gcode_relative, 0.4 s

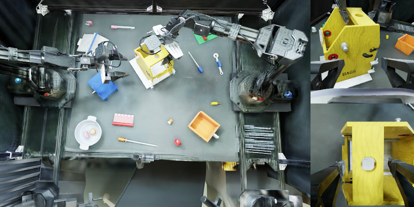R 94 -21 203, -29 40 -87, 82 58 0, 62. L 58 110 184, 12 -92 -38, -97 -18 14, 63. Camera -267 -11 1064, 19 0 -98, 2 -100 1

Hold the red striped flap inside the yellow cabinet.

T1 G91 G1 X-0.1 Y0.2 Z-0.8 A0.0 B0.0 C0.0 S62.3
